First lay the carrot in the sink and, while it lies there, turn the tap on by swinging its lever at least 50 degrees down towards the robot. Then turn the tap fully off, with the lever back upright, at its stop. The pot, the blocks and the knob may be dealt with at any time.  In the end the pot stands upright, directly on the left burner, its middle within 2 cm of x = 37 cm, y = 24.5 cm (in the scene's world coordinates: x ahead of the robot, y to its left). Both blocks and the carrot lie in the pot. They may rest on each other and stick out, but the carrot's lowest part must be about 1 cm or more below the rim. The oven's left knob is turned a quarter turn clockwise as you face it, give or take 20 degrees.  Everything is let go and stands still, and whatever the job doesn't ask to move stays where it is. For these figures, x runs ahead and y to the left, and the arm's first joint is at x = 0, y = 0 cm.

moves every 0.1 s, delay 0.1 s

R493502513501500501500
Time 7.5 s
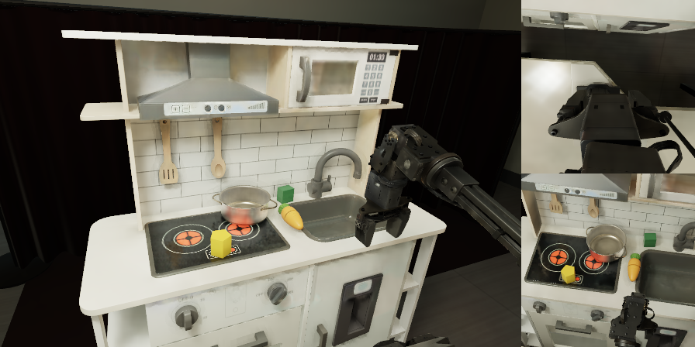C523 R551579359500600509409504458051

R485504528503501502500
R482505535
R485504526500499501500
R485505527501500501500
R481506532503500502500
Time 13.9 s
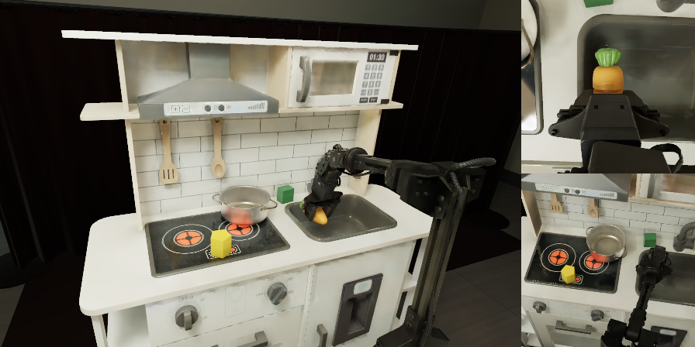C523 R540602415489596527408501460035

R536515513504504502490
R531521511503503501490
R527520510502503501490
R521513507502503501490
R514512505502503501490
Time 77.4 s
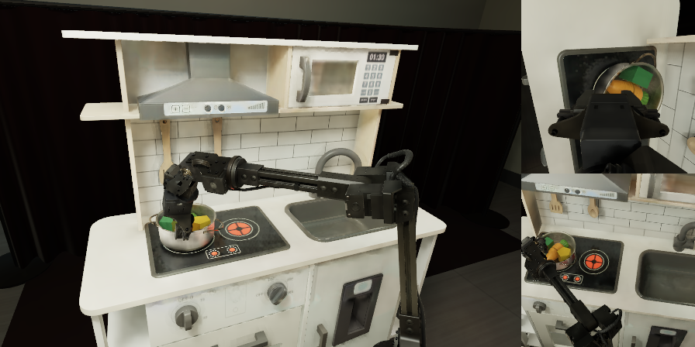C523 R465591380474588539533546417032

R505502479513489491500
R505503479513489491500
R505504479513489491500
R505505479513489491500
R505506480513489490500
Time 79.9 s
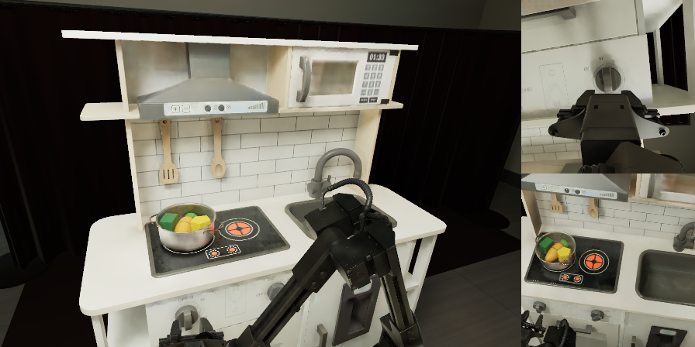C523 R474620350470530591595512528032

R499504503506496497500
R500506504506497496500
R500506505506498496500
R500506505506498497500
R500504505505498497500
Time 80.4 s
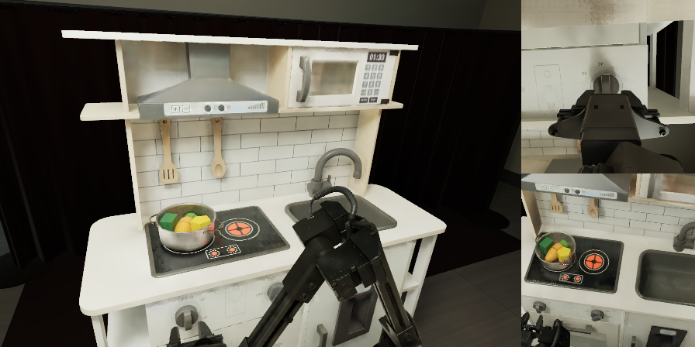C523 R473622350465524590594503535032

R501502504
R501499503
R501499503
R501498503
R501499503
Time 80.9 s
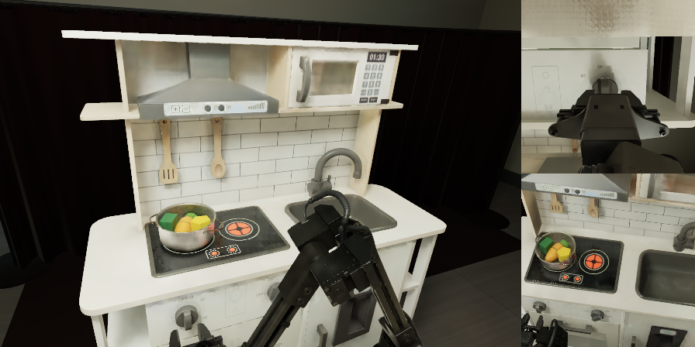C523 R473624350464523590593500537032

R500499502
hold
hold
R499501506
R498502511
R498503512
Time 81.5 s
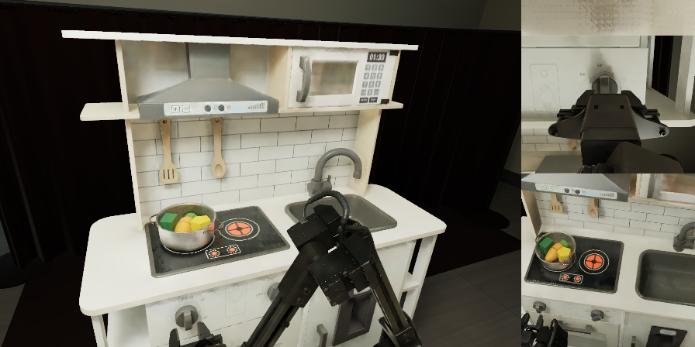C523 R473623351463521590592500538032

R499502511
R499502510
R499502507
R497503506
R495502506
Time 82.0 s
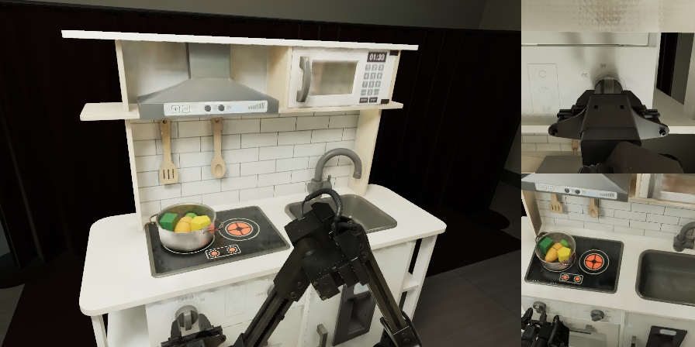C523 R472623355464520591593499537032

R496502506
R498502504498501500476
R498501502498501501476
R498501501499500501487
hold
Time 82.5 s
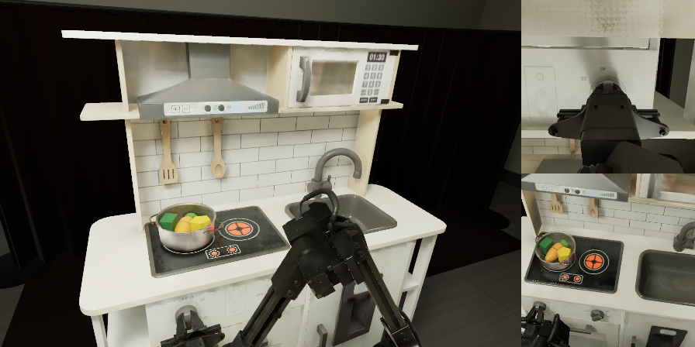C523 R472624356463521591593498538011

hold
hold
R499500501499501500505
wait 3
R499500501491505522500
R500500501483510542500
R499500500482511547500
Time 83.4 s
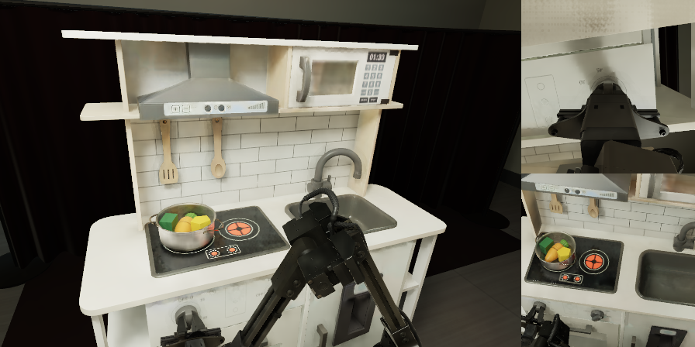C523 R472624356463521591592522532012

R500500500482511547500
R500500500481511547500
R500500500481511548500
R500500500481511548500
R500500500482510547500
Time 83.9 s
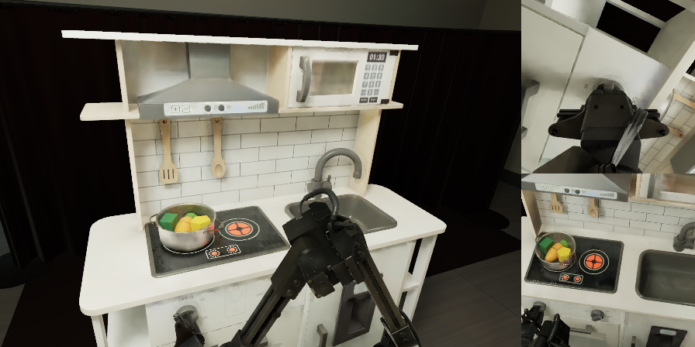C523 R471623357463520591537593495013

R501500500490506526500
R501500500497501505500
hold
hold
R501501500500500499514
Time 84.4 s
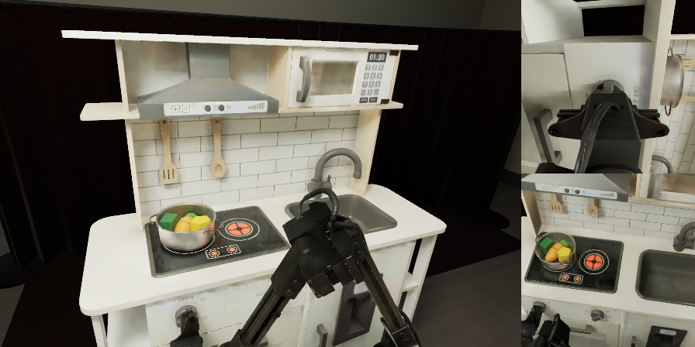C523 R472623357463519591505598481013

R501501500500500499513
R501500500500500500509
hold
hold
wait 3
R504496489500500500526
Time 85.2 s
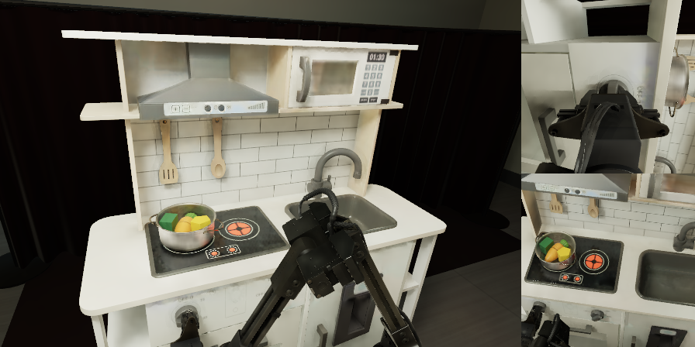C523 R472624357463522590506598479024

R507493480500500500526
R506493476500499501515
R502496481500497500500
R502497482500496499500
R504496482
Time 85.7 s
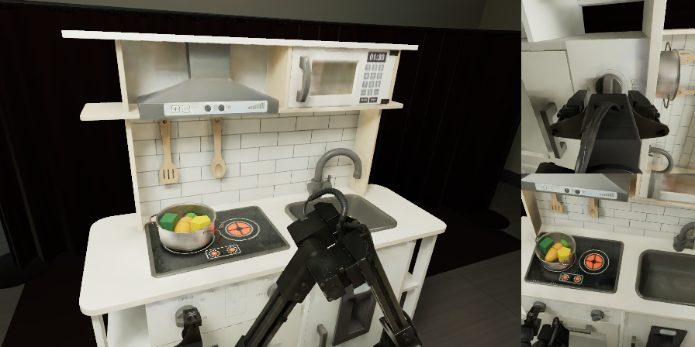C523 R474621353466520592503598480050

R503495482
R502496484
R503497485
R503497486
R503497486
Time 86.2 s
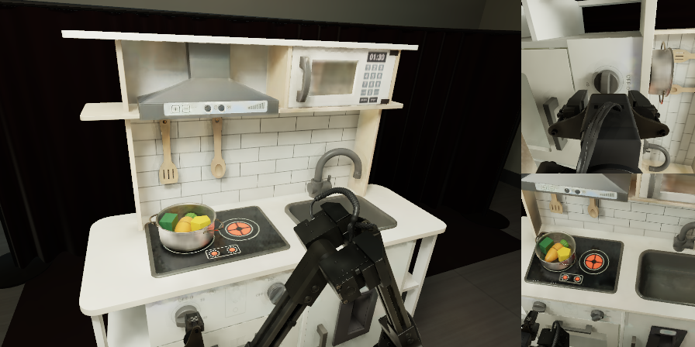C523 R475620349465520592503598480050

R503497486
R502498488
R501500491
R500500493
R500500493
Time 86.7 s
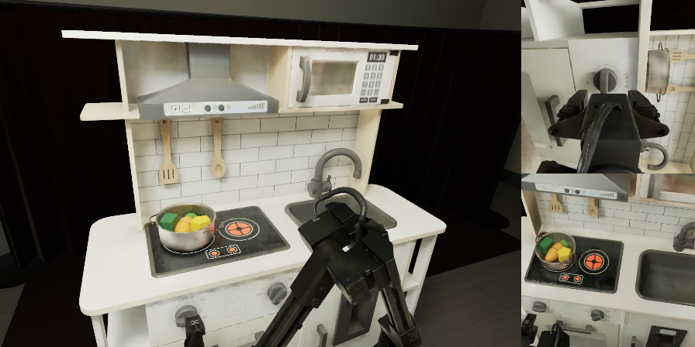C523 R476619347465520591503598480050

R501500493
R501500493
R500500495
R500500498
hold
hold
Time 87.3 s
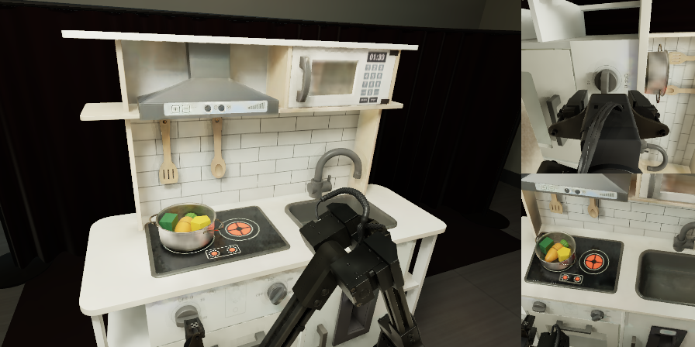C523 R476618345464520591504598480050

hold
hold
hold
hold
hold
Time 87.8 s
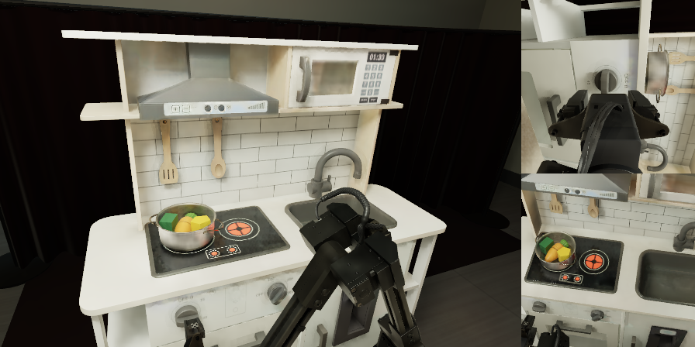C523 R476618345464520591504598480050

hold
hold
hold
hold
hold
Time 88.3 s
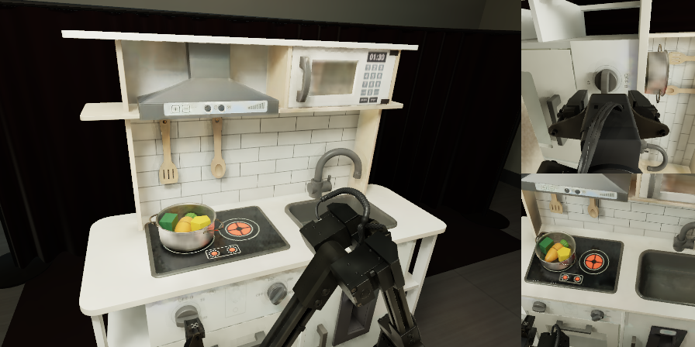C523 R476618345464520591504598480050

done
